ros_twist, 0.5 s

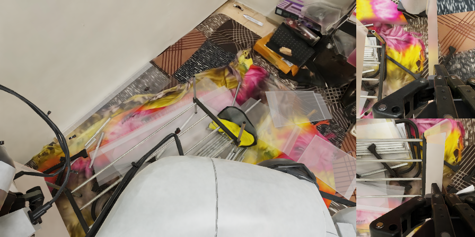R 390 266 380, -12 -4 -99, -19 98 -2, 2. L 388 440 429, -49 -13 -86, -25 97 -1, 1. Camera 242 11 890, 40 -20 -90, -44 -90 0

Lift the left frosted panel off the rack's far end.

right_twist: {linear: {x: -0.002, y: 0.012, z: -0.020}, angular: {x: 0.00, y: 0.00, z: 0.00}}
right_gripper: {position: 0.000}
left_twist: {linear: {x: 0.000, y: 0.000, z: 0.000}, angular: {x: 0.00, y: 0.00, z: 0.00}}
left_gripper: {position: 0.000}
